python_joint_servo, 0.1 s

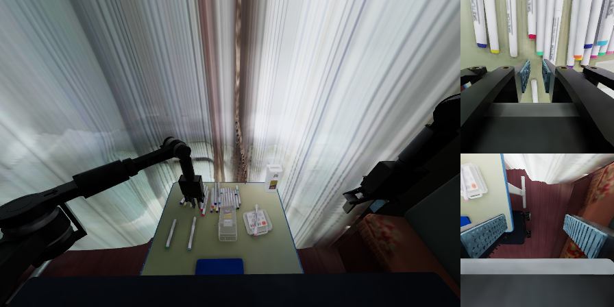R joints 17 6 -112 99 105 28, 372 -430 273, 0 1 -100, 1 -100 -1, 84. L joints 11 78 -52 97 -82 143, 538 177 50, -1 0 -100, -6 -100 0, 20. Torso joints 243. Base. Camera 108 1 739, 78 0 -63, -1 -100 -1
right.servo_j([0.299, 0.099, -1.947, 1.724, 1.830, 0.489])
right.gripper.move(0.084)
left.servo_j([0.190, 1.359, -0.914, 1.690, -1.436, 2.491])
left.gripper.move(0.020)
torso.move(0.243)
base.move(0.000, 0.000, 0.000)

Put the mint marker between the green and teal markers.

left.servo_j([0.212, 1.350, -0.914, 1.704, -1.417, 2.505])
left.gripper.move(0.021)
